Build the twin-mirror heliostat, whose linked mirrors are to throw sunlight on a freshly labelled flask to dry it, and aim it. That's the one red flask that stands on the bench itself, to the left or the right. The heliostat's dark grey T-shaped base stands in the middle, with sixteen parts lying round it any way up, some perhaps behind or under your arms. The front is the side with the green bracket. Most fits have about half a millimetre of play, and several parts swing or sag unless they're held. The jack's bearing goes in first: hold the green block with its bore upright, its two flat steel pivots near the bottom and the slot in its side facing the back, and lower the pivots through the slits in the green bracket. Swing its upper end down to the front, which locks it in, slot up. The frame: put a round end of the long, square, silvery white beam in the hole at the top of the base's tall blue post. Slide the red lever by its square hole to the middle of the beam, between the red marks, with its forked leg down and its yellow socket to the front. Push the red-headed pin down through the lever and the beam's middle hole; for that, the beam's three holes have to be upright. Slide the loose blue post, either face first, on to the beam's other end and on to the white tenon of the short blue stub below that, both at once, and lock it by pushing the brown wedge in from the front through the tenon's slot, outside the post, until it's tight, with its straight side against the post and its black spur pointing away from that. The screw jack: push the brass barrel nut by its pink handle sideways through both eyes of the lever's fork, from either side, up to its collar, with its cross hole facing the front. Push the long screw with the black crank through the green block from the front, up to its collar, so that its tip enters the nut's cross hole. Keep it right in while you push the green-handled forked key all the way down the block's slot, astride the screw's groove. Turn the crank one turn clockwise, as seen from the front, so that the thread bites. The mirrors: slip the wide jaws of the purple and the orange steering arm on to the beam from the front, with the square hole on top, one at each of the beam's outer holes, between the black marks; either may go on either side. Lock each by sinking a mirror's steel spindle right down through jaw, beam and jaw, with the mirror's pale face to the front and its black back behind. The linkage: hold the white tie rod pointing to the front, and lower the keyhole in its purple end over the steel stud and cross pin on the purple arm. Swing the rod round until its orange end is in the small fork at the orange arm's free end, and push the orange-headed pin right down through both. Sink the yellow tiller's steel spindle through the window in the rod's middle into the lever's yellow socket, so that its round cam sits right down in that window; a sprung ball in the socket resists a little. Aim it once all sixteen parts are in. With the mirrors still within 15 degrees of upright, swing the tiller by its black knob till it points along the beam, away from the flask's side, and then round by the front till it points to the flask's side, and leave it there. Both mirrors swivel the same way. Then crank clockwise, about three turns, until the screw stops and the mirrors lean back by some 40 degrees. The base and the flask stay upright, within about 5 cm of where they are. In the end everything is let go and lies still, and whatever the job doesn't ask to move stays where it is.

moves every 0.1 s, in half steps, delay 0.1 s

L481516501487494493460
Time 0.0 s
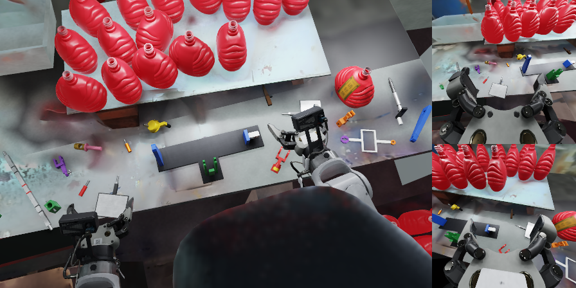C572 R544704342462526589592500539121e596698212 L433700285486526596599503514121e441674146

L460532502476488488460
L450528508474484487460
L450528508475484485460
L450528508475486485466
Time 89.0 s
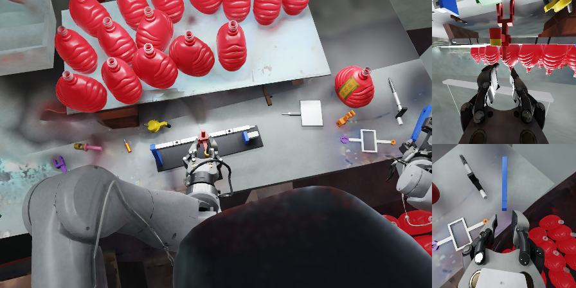C572 R650749336538564567587499451030e636635268 L489713325499539592400498500022e448622268

hold
R503510511
R506516518498502499500
R506516516
R505512514
R506512510
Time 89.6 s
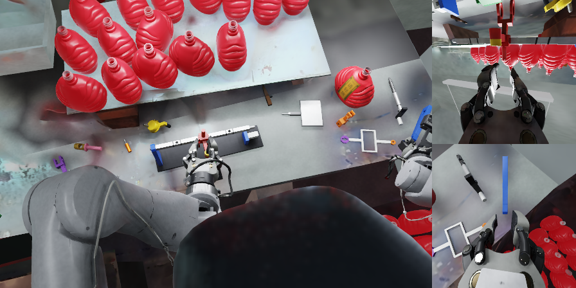C572 R651752339539564566587499450030e633636272 L489713325499539592400498500022e448622268

R506510510
R504510509
R506510510
R503510511
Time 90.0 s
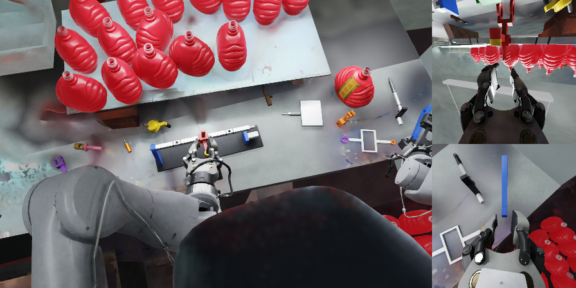C572 R653754341539564566587499450030e632638274 L489713325499539592400498500022e448622268

R502506507500500500469
R499502502500498500469
R500500500500500500482
R500500500500500500489
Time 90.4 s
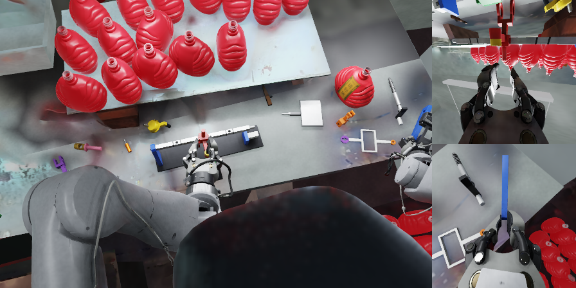C572 R653755342538564566587499451011e631639274 L489713325499539592400498500022e448621268

R502500499500500500489
R502500499500500500489
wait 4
R492472498503504505490 L498500493495502486510
R483444495506510510490 L495500486491504471510
R464444495512518518490 L487500486490504466506
R453458492516524525490 L487502486490504466500
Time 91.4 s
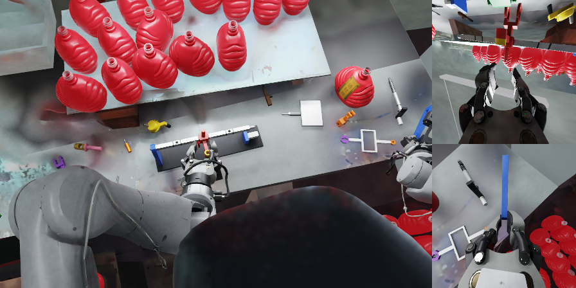C572 R651749341539565566585504447011e635635270 L489713323507542590401513502030e443620267

R447468488518526527490 L487504488490504466500
R447468490518526525490 L487504488490504466500
R444472492518524525490 L484506492490502466500
R444474492518524527490e513510473 L486508492490502466500e442510476
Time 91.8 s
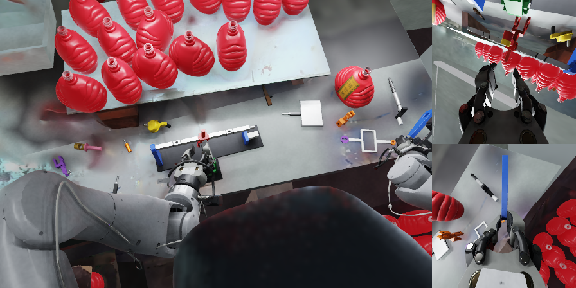C572 R641743338540564566571524434011e639635262 L488713321522545587408538504031e433618264

R446474492518524527490e510508478 L485510494490504466500e443516475
R449478489516524527490 L485512494490504466500
R447480490516522525490 L482512499492502467500
R446480494516522525490 L482514499490502466500
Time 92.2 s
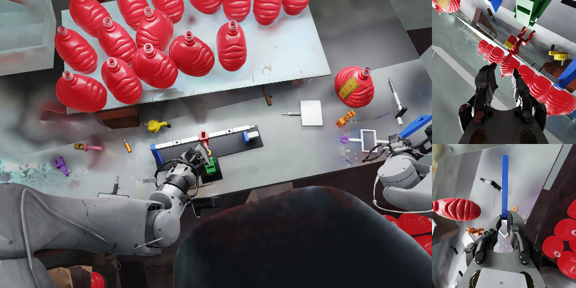C572 R632738336540563567552545427011e641636259 L486715319536543583421561503031e423621259

R444482493516520527490 L481516501490504466500
R443480497516520527490 L481516503492504467500
R445484498514520526490 L481518503492502467500
R442484499516520527490 L481520503490502468500
